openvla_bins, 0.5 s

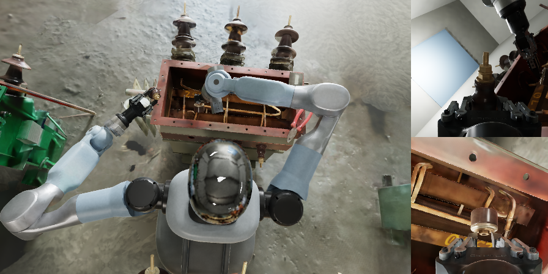R -29 -159 1137, -26 8 96, -94 19 -27, 24. L -210 -187 1047, 71 -66 26, 47 72 51, 41. Camera 1701, 2 -30 -95

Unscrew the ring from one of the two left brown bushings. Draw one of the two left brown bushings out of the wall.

121 121 127 141 115 111 0 117 108 136 108 137 129 0
